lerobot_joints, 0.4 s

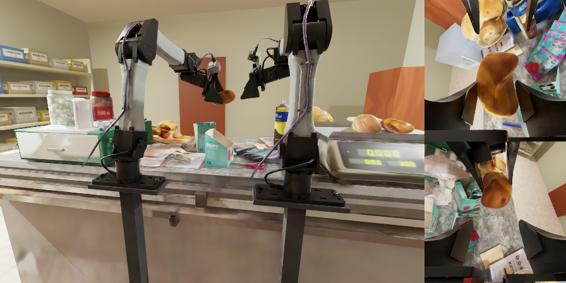R joints 0 97 88 -40 -69 -72, 406 -85 267, 24 93 -27, 90 -11 42, 87. L joints -11 101 89 -29 59 74, 430 18 248, 23 -91 -34, -82 1 -57, 67. Camera -476 -106 243, 96 18 -22, 18 -98 0
{"right_j1.pos": -0.3, "right_j2.pos": 97.2, "right_j3.pos": 88.1, "right_j4.pos": -39.5, "right_j5.pos": -69.3, "right_j6.pos": -72.2, "right_grip.pos": 100, "left_j1.pos": -10.6, "left_j2.pos": 101.1, "left_j3.pos": 89.0, "left_j4.pos": -28.6, "left_j5.pos": 58.7, "left_j6.pos": 74.0, "left_grip.pos": 77}

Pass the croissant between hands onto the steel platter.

{"right_j1.pos": 6.9, "right_j2.pos": 97.4, "right_j3.pos": 81.8, "right_j4.pos": -20.9, "right_j5.pos": -63.3, "right_j6.pos": -58.6, "right_grip.pos": 100, "left_j1.pos": -10.6, "left_j2.pos": 101.1, "left_j3.pos": 89.0, "left_j4.pos": -28.6, "left_j5.pos": 58.5, "left_j6.pos": 74.0, "left_grip.pos": 69}
